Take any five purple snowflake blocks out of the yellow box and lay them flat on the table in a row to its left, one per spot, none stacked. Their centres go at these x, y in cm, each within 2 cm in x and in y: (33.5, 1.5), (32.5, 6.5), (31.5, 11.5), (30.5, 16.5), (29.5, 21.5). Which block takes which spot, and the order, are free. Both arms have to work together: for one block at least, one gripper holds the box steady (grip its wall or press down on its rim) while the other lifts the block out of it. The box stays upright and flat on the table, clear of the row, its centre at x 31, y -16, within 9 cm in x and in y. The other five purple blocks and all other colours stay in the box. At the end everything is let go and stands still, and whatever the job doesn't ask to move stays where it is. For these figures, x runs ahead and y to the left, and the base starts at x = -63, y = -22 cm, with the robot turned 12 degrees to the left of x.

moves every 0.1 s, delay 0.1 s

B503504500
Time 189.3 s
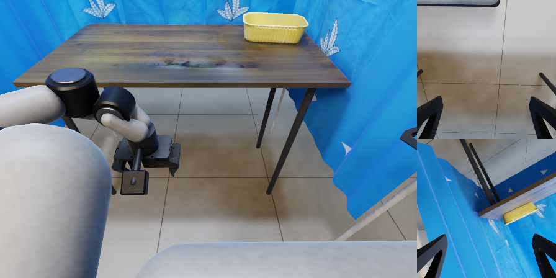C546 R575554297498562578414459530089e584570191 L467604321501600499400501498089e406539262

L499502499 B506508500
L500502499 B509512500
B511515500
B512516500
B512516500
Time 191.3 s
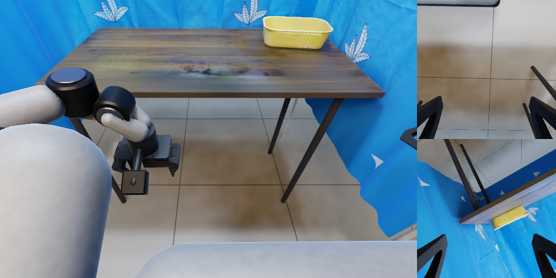C546 R576554296498562579414459530089e585571189 L467604320501600499400501498089e407540261

B505508500
hold
hold
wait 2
Re498488491
Re495476483
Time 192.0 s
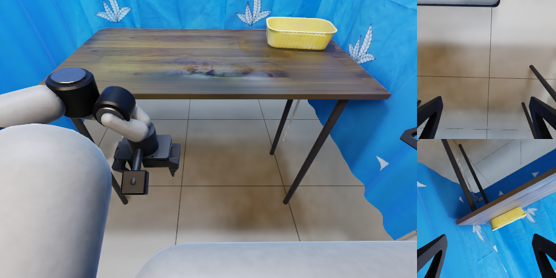C546 R578554297497562579414459529089e587569191 L469604321501600499400501497089e409540261

Re493468480
Re492466481
Re490463481
Re490464483
Re491474489
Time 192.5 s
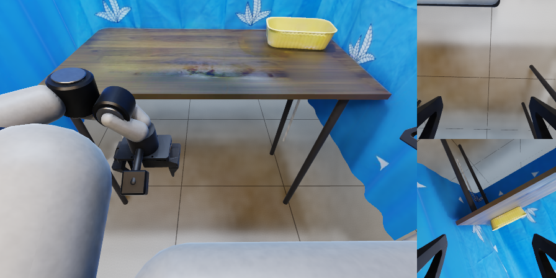C546 R578555297497562578414459530089e585558183 L469604321501600499400501497089e409540261

Re492482493
R500498501e491485495
Re489486496
Re488488497
Re486490498
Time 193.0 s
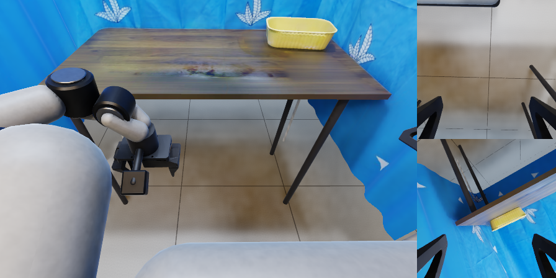C546 R578555297498562578413460529089e583554181 L469605321500600499400500497089e409540261

R499497500e486489498 L501497500
R499497500e486489499 L500497501
Re482490499
Re481489499
R500494500e484488499 L501498498
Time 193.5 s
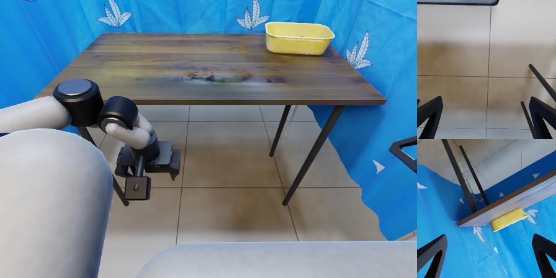C547 R580561297498563578414459530089e581557181 L470610321500600499400500497089e411545262

Re483490499
R499502500e481488499 L500502500
Re485486498
R500502499e486487498
R498506500e484487498 L499505500
